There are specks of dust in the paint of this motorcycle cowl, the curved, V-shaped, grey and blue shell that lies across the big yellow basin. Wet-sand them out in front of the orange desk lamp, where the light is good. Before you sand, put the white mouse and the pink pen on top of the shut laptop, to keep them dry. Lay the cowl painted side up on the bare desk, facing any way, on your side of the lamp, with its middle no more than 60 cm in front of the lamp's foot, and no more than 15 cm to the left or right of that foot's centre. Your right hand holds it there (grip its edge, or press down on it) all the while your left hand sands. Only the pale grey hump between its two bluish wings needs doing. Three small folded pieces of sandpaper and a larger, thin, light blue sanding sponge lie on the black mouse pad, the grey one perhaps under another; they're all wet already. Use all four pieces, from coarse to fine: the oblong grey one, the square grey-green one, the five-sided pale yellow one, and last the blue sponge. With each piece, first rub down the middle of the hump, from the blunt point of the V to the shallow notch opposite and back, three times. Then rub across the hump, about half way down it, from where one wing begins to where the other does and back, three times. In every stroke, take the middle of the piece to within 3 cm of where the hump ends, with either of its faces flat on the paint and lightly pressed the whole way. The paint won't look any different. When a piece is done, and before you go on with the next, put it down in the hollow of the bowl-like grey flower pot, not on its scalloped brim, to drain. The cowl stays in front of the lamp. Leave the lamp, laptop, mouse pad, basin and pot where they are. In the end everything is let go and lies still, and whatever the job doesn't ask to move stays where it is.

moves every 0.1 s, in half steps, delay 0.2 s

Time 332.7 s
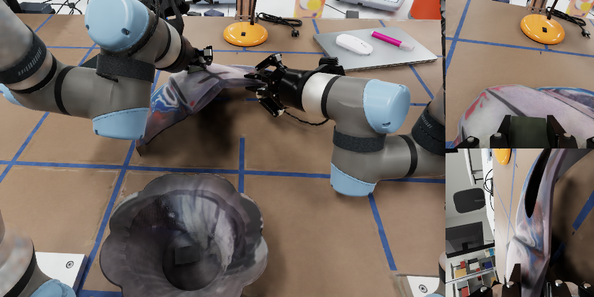C547 R517599390439534571513593466022 L488595400526564572596478485038

R502504498 L472506482505502490490
R500504498 L477506486505502494490
R502504498 L477506486503502494490
R500504498 L479506486503502494490
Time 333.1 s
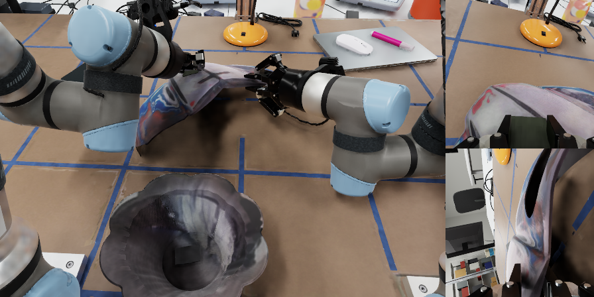C547 R517599390439534571513593466022 L486595398530560574595473483038

R500504498 L479508486
R502504498 L479508486
R500504498 L479508488
R500504498 L481508488500500496490
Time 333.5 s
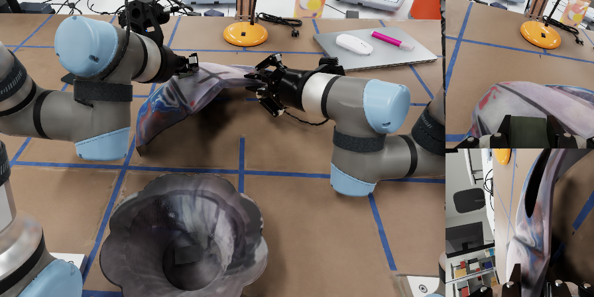C547 R517599390439534571513593466022 L483596397532558575594471482038

R500504498 L483506489
R500504498 L483506491
R500504498 L485506491
R502504498 L487506491
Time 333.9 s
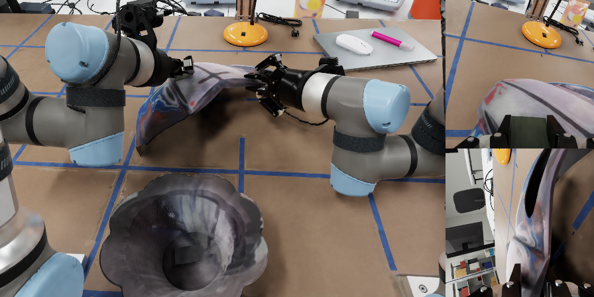C547 R517599390439534571513593466022 L481596395533557575594470482038

R502504498 L487504493
R500504498 L489504493
R500504498 L490504495
R502504498 L490504495
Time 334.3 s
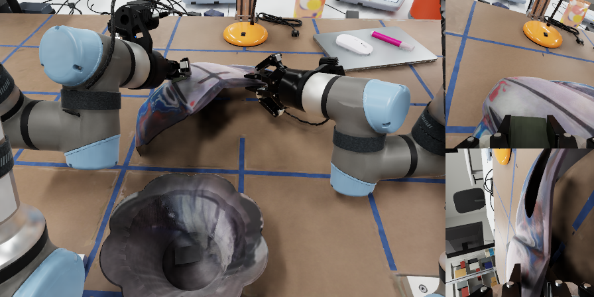C547 R517599390439534571513593466022 L480597394533557575593469482038

R500504498 L492504495500500498490
R500504498 L492504495
R500504498 L492504495
R500504498 L492504495
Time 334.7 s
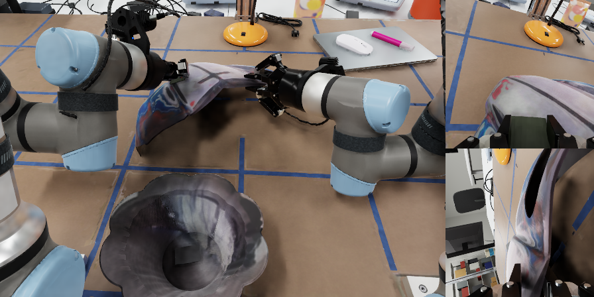C547 R517599390439534571513593466022 L479597394533557575593469482038

R502504498 L492504497
R502504498 L492504497
R500504498 L492504497
R500504498 L492504497
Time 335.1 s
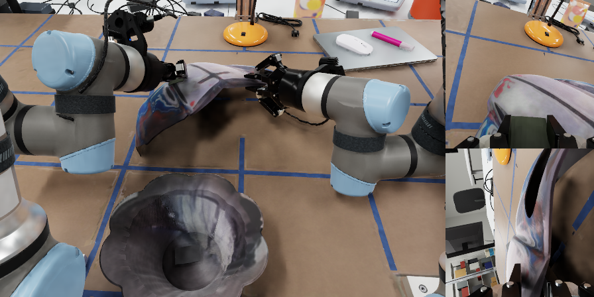C547 R517599390439534571513593466022 L478597393534556575593469482038

R500504498 L492504495
R502504498 L494504497
R500504498 L496504496
R500504498 L496502498
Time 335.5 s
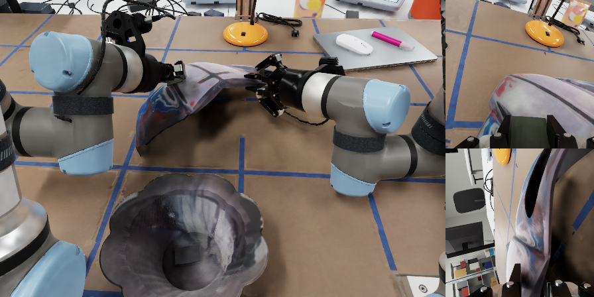C547 R517599390439534571513593466022 L477597393534556575593469482038

R500504498
R500504498
R500504498
R500504498
R502504498
R502504498
R502504498
R500504498
R500504498
R500504498
R500504498 L492474501
R500504498 L486448503
R502504498 L488412501500502498490
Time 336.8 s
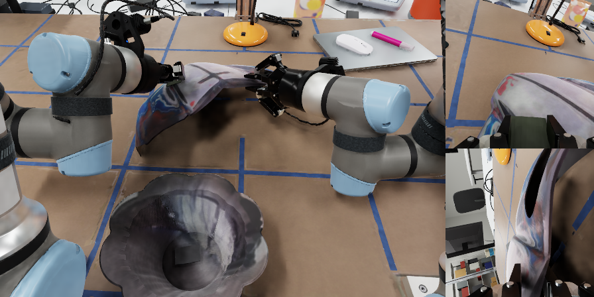C547 R517599390439534571513593466022 L477598392534557575593469482038

R502504498 L490384499500504500490
R500504498 L497390482502518504490
R500504498 L503404468502530506490
R500504498 L511434441505550512490
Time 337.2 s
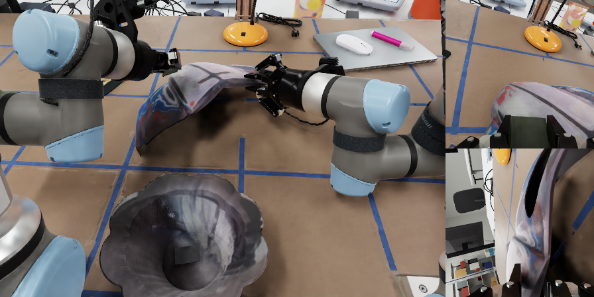C547 R517599390439534571513593466022 L475589393535557575593468481038

R500504498 L515458418505568518490
R500504498 L520476400508584521490
R500504498 L523488390510592523490
R502504498 L524492384510596523490
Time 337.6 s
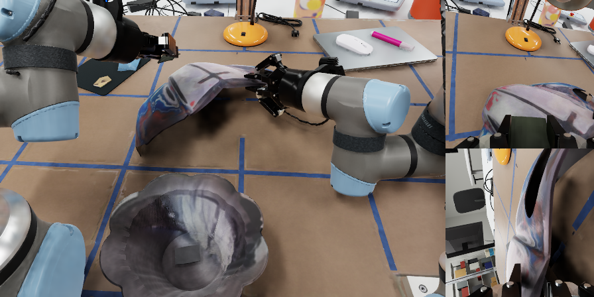C547 R517599390439534571513593466022 L476580387545558568589473464038

R502504498 L524494382510598523490
R500504498 L522494382510598521490
R500504498 L522494380510600521490
R500504498 L522494378510602523490
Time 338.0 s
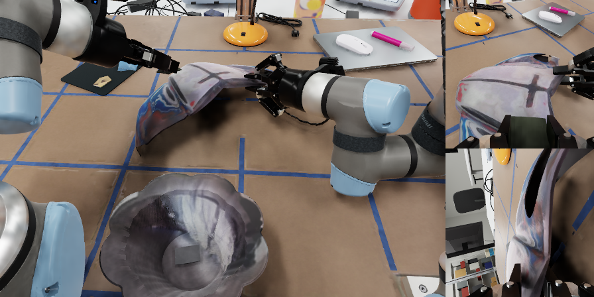C547 R517599390439534571513593466022 L479580373562563548570483431038

R500504498 L524494374510606523490
R500504498 L523494368510608525490
R502504498 L523494364510612527490
R500504498 L523494362510614527490
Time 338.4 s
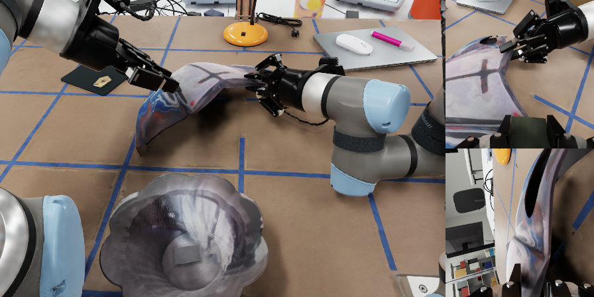C547 R517599390439534571513593466022 L481580359570568522537492407038

R500504498 L520494360510616527490
R500504498 L518496360510616527490
R500504498 L518496360510616527490
R502504498 L517498362510616529490
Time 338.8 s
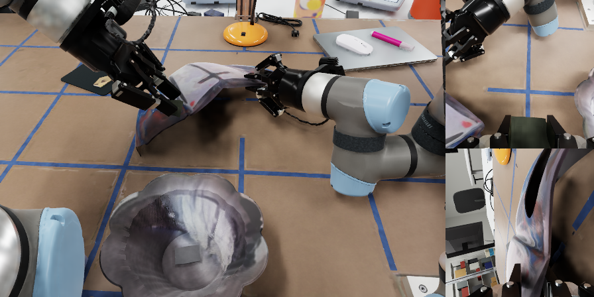C547 R517599390439534571513593466022 L484580342565576493491498400038

R500504498 L517498364510616529490
R500504498 L515498366510616529490
R500504498 L515498366510616529490
R500504498 L515498370510616529490
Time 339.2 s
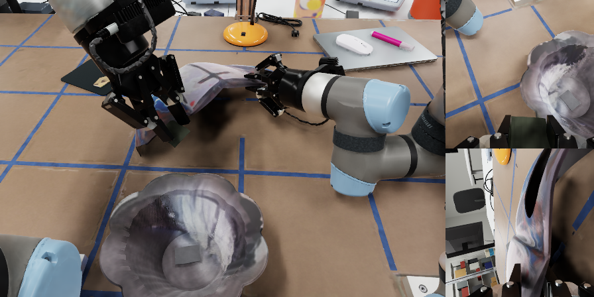C547 R517599390439534571513593466022 L487580325545584469446498416038

R500504498 L515500372510614529490
R500504498 L514508380510606527490
R502504498 L513516389512598525490
R502504498 L508550405514580521490
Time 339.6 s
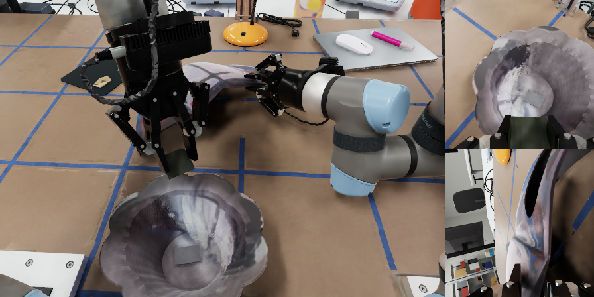C547 R517599390439534571513593466022 L489580309516589457414491450038

R500504498 L505580421517564515490
R500504498 L503614442521544508490
R500504498 L498642456522528502490
R500504498 L497638470522516498490
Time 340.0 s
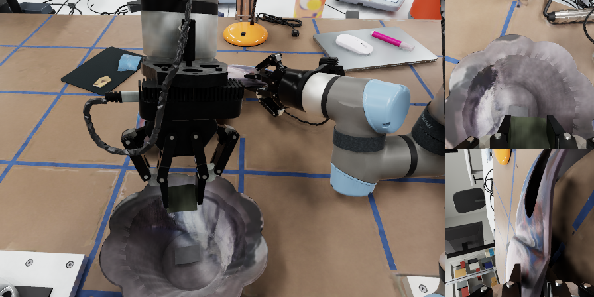C547 R517599390439534571513593466022 L490585297493592461403485483038

R500504498 L496626478520508496490
R502504498 L495598484516502497490
R500504498 L495574490512500497490
R500504498 L497554492508500497490
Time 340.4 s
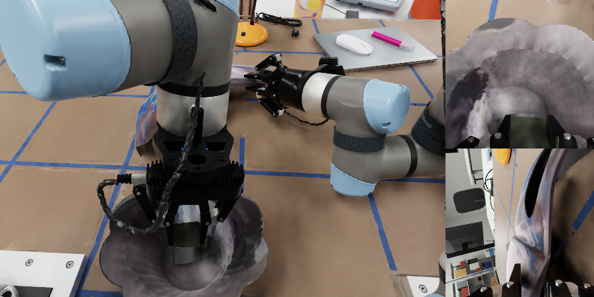C547 R517599390439534571513593466022 L490602293489595470401486490038

R500504498 L498540496
R500504498 L500526496
R500504498 L500516498
R500504498 L500508498
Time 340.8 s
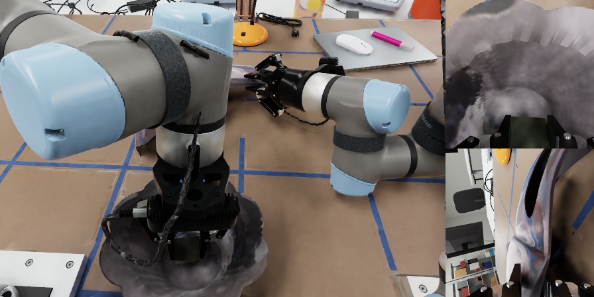C547 R517599390439534571513593466022 L489609292491596473401487490038

R502504498
R502504498
R500504498
R500504498
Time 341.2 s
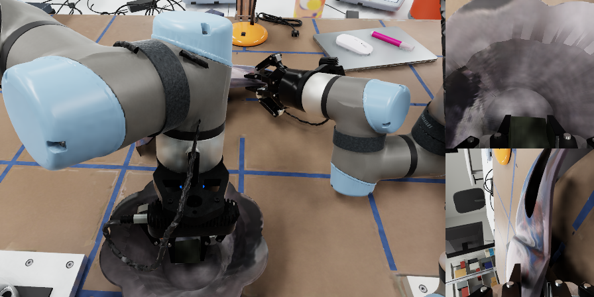C547 R517599390439534571513593466022 L489610292491596474401488490038

R500504498
R500504498 L500500500500500500514
R500504498 L500500500500500500513
R500504498 L500500500500500500513
R502504498 L500500500500500500513
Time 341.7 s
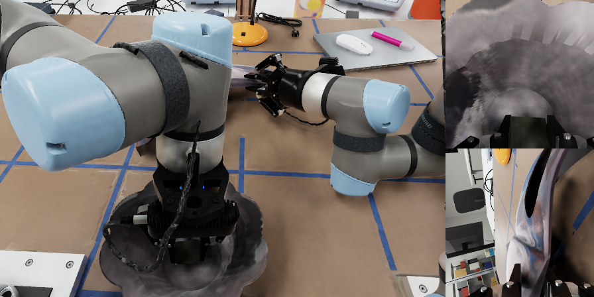C547 R517599390439534571513593466022 L489611292491596474401488490038

R500504498 L500500500500500500512
R500504498
R500504498
R500504498
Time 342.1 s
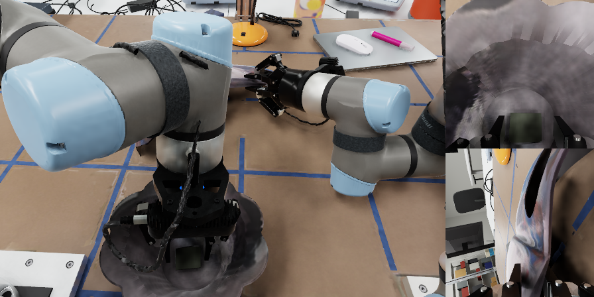C547 R517599390439534571513593466022 L489611292491596474401488490051

R500504498
R500504498
R502504498
R502504498
R500504498
R500504498
R500504498
R502504498
R500504498 L500490502
R500504498 L500480504498500500500
R500504498 L502448506492500503500
R500504498 L505420512488500503500
R502504498 L505382518482498505500
R500504498 L506352524478498506500
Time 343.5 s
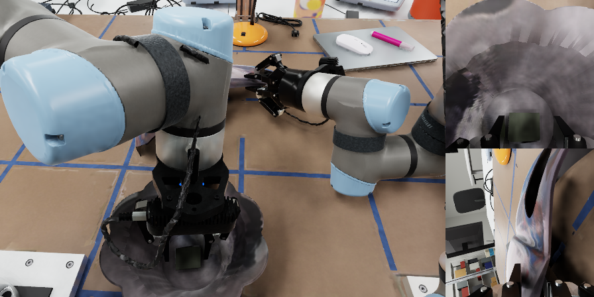C547 R517599390439534571513593466022 L489608292490596473401487490051

R500504498 L492356543478484502500
R500504498 L479366560480472498500
R500504498 L456402592483448489500
R500504498 L434434620487428483500
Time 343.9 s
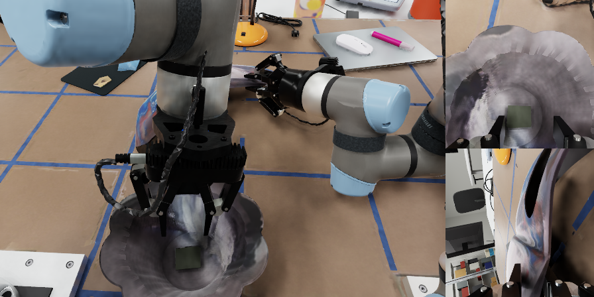C547 R517599390439534571513593466022 L489593295489593465402484489051

R502504498 L416462646492410479500
R502504498 L403482665494398476500
R500504498 L394494673496392474500
R500504498 L389498680496388472500
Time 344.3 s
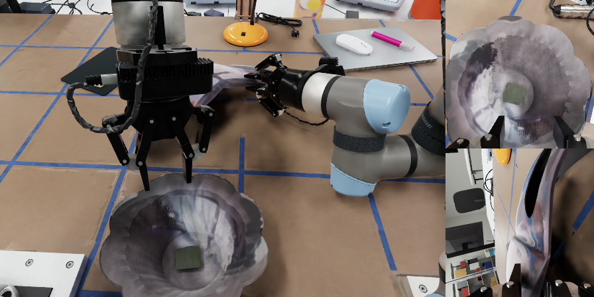C547 R517599390439534571513593466022 L481584310508590458409489460051

R500504498 L385502684498384472500
R500504498 L383504686498384472500
R500504498 L381510689500382472500
R500504498 L380514691501382470500
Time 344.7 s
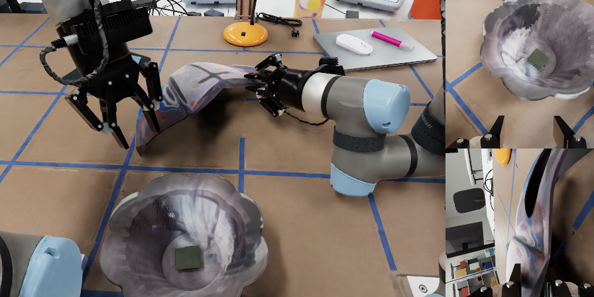C547 R517599390439534571513593466022 L470584329532588465432496427051

R502504498 L380522691505384469500
R502504498 L378526693507384469500
R500504498 L378532691511386469500
R500504498 L377536689513388469500
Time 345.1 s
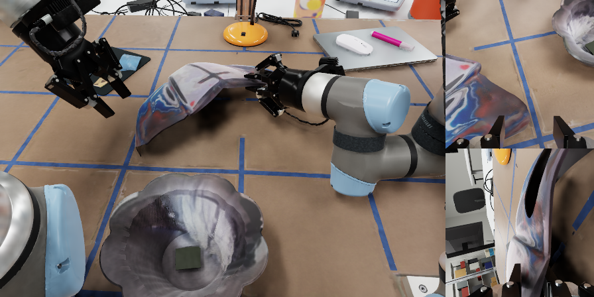C547 R517599390439534571513593466022 L457585352555583487475502403051

R500504498 L381538685513390469500
R500504498 L383540680516392471500
R500504498 L388538672516396471500
R500504498 L391536664516402473500
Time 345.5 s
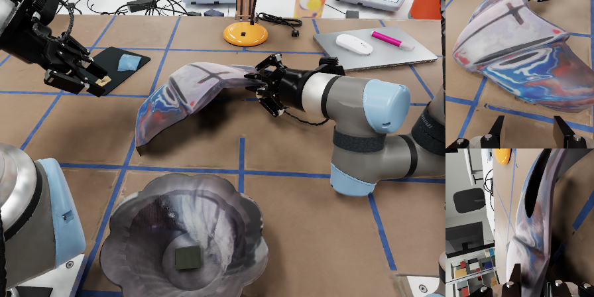C547 R517599390439534571513593466022 L442590375563575520522507403051

R502504498 L398534651516408475500
R502504498 L405534640514414475500
R500504498 L418540623512424479500
R500504498 L429546606512434481500
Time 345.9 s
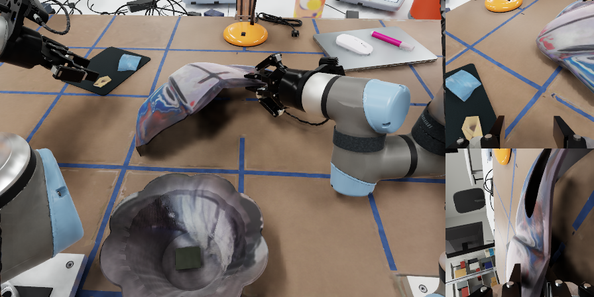C547 R517599390439534571513593466022 L429595396556566550561508421051

R500504498 L448556577509452485500
R500504498 L466564553507468489500
R500504498 L481552532503480494500
R500504498 L489536517502490496500
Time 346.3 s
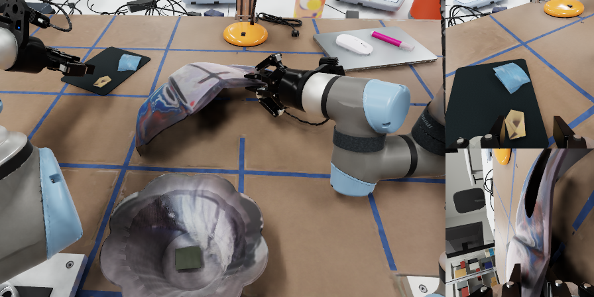C547 R517599390439534571513593466022 L420601409544560567581506442051

R500504498 L495522508
R502504498 L496510504
R502504498 L498504502
R500504498
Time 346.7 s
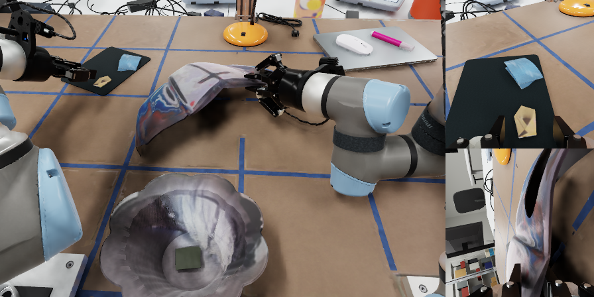C547 R517599390439534571513593466022 L418606412541558570585504447051

R500504498
R500504498
R500504498
R500504498 L507510515500500500495
R500504498 L514520529500500500495
R500504498 L522530542500500500495
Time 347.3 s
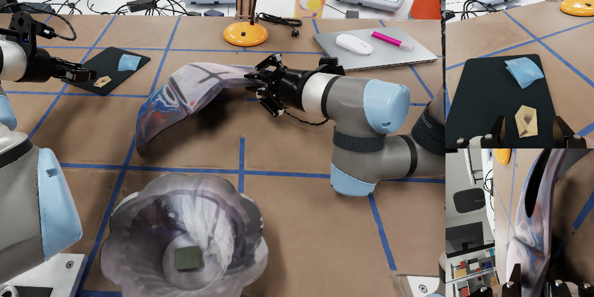C547 R517599390439534571513593466022 L418606412541558571585504447051

R502504498 L526536550
R500504498 L526540548
R500504498 L524540542
R500504498 L519536531
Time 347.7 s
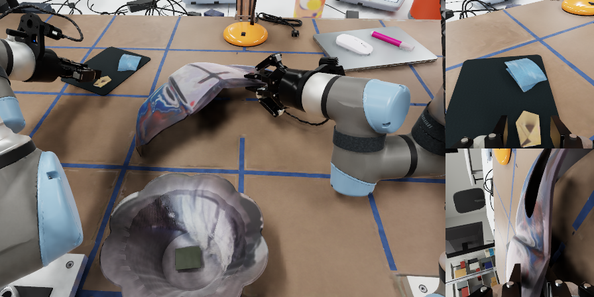C547 R517599390439534571513593466022 L420609417541558571585504447046

R500504498 L514532521
R500504498 L509526513
R502504498 L507520509
R500504498 L504514506
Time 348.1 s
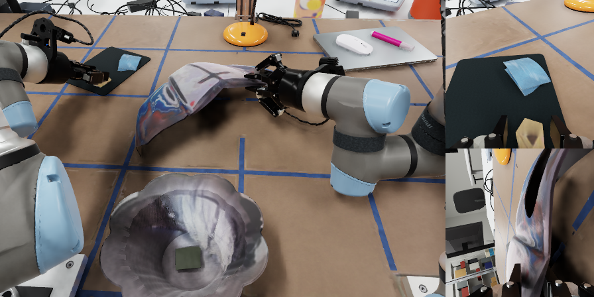C547 R517599390439534571513593466022 L423613421541558571585504447046

R500504498 L502508504
R500504498 L502506502
R500504498
R500504498
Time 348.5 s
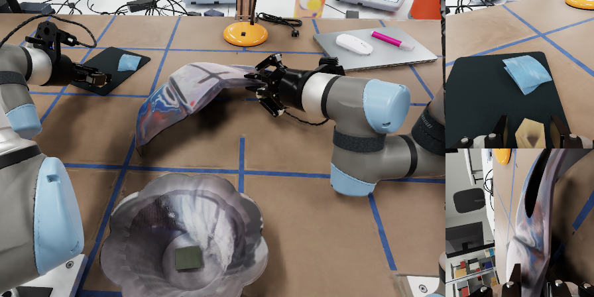C547 R517599390439534571513593466022 L423615422541558571585504447046

R500504498
R502504498
R502504498
R500504498
R500504498
R500504498
R500504498 L500502498
R500504498
R500504498
R500504498 L500504498
R502504498 L500504500
R502504498 L500504500
R500504498
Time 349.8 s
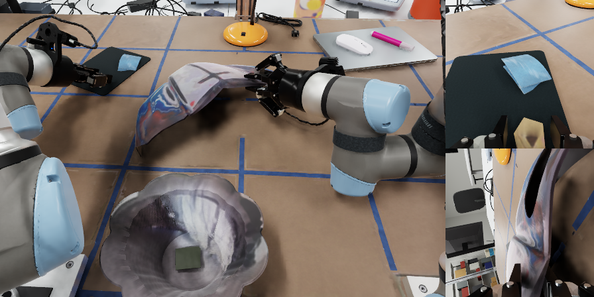C547 R517599390439534571513593466022 L423616422541558571585504447046

R500504498 L498504500
R500504498
R500504498
R500504498 L500502502
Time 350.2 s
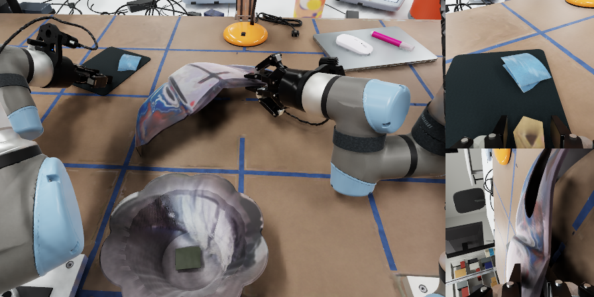C547 R517599390439534571513593466022 L423617422541558571585504447046

R500504498 L500502502
R500504498
R502504498 L500502502
R500504498 L500504500
R500504498
R500504498 L500504500
R500504498 L500504500
R500504498 L500500500
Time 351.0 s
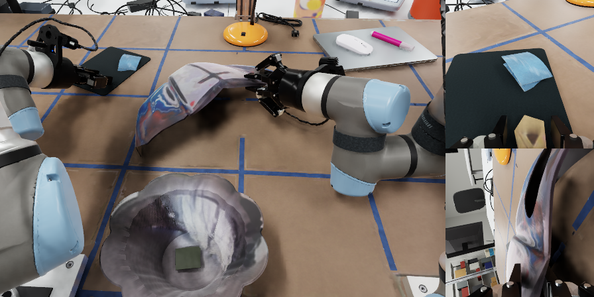C547 R517599390439534571513593466022 L423617422541558571585504447046

R500504498
R502504498
R502504498
R500504498
R500504498 L500496498
R500504498
R500504498
R500504498
R500504498
R500504498
R502504498
R502504498
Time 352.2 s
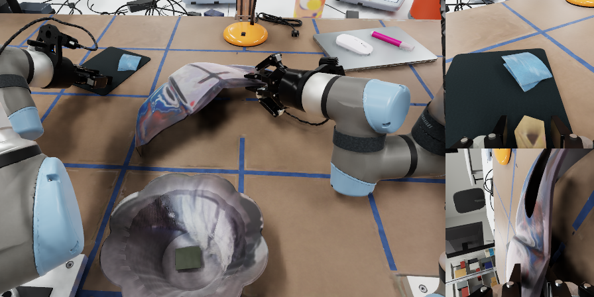C547 R517599390439534571513593466022 L423617422541558571585504447046

R500504498
R500504498
R500504498
R500504498
R500504498
R500504498
R502504498
R502504498
R500504498
R500504498
R500504498
R500504498
R500504498 L502500500500500500460
R500504498 L502500500500500500460
R500504498 L502500500500500500460
R500504498
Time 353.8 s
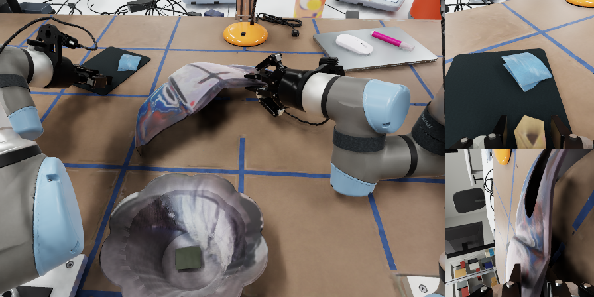C547 R517599390439534571513593466022 L423617422541558571585504447046

R502504498 L500502500500500500467
R502504498 L500502500500500500471
R500504498 L500500500500500500471
R500504498 L500500500500500500471
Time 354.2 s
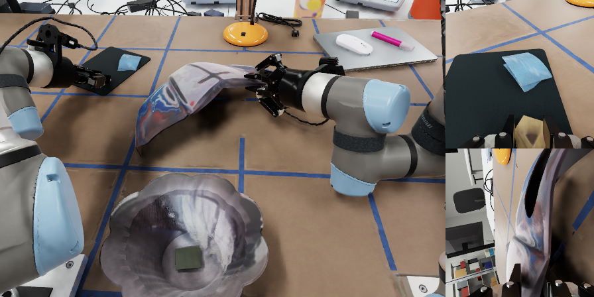C547 R517599390439534571513593466022 L423617422541558571585504448030

R500504498 L500500498
R500504498
R500504498 L500500500
R500504498
R502504498
R500504498
R500504498
R500504498
R500504498
R500504498
R502504498
R502504498
R500504498 L504478500
R500504498 L508454499498500498490
R500504498 L536442501489500493490
R500504498 L562434503481500488490
R500504498 L609440505466500477490
R500504498 L647444508455498470490
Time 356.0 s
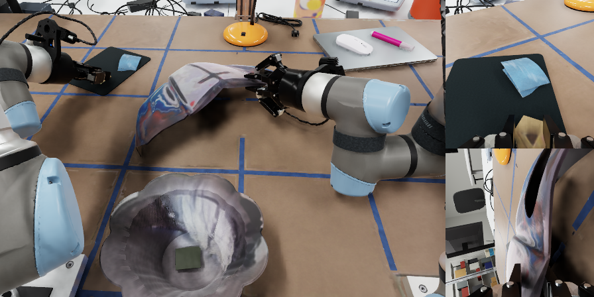C547 R517599390439534571513593466022 L425613422541558570585502447030

R500504498 L677448509445498462490
R500504498 L695450510438498459490
R500504498 L703450509436498459490
R502504498 L705450509436498459490
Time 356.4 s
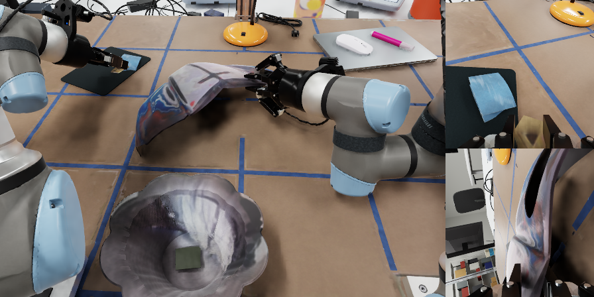C547 R517599390439534571513593466022 L440607423549564559584483449030

R500504498 L687458504443498463490
R500504498 L669466500449498466490
R500504498 L630486491462498475490
R500504498 L597502484475500484490
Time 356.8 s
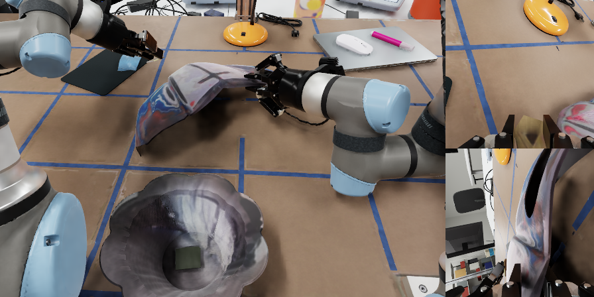C547 R517599390439534571513593466022 L464602424560568542580456458030

R500504498 L563516483485500491490
R500504498 L541520483492500495490
R500504498 L523516488
R502504498 L513510493
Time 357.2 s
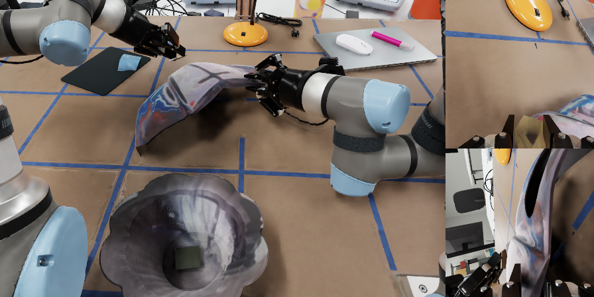C547 R517599390439534571513593466022 L477601422565568534576445465030

R500504498 L508506495
R500504498 L504502498
R500504498
R500504498
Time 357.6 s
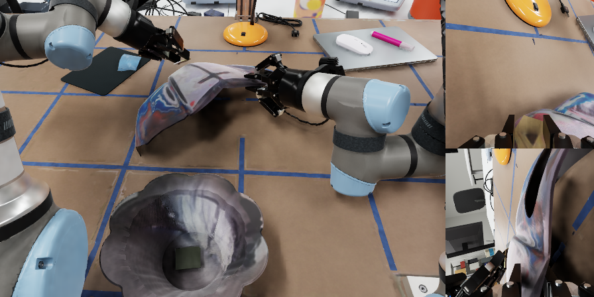C547 R517599390439534571513593466022 L479603421566568533575444465030

R500504498
R500504498
R500504498
R500504498 L500500500
R502504498 L500502500
R500504498
R500504498 L500504498
R500504498 L500504498
R500504498 L502504498
R500504498 L502504498
R500504498 L502504498
R500504498 L502506498
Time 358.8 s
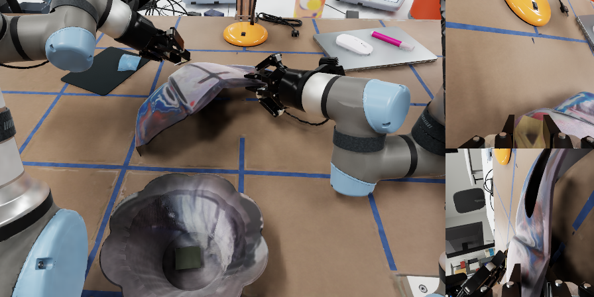C547 R517599390439534571513593466022 L480603421566568533575444465030

R502504498 L502506498
R500504498 L502506498
R500504498 L502504498
R500504498 L502504498
